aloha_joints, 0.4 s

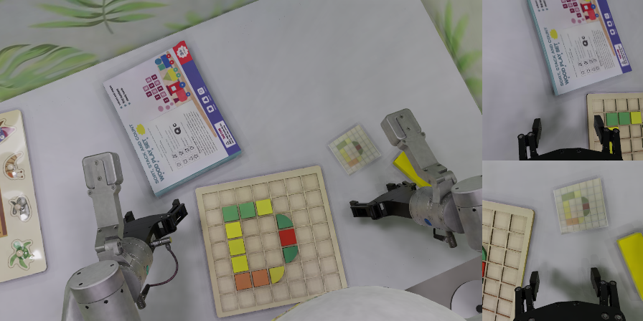R joints -49 41 8 -137 75 53 -34, 219 -233 46, 35 20 -91, 5 -98 -19, 67. L joints 11 22 19 -132 -84 66 63, 327 111 104, 47 -27 -84, -18 -96 21, 71. Camera 145 40 1023, 22 -9 -97, -39 -92 0
[0.191, 0.384, 0.325, -2.305, -1.463, 1.145, 1.101, 1.00, -0.854, 0.714, 0.140, -2.390, 1.317, 0.919, -0.597, 0.95]

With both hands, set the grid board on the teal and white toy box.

[0.031, 0.484, 0.563, -2.214, -1.942, 0.971, 1.394, 1.00, -0.545, 0.601, -0.084, -2.341, 1.890, 0.903, -1.208, 1.00]
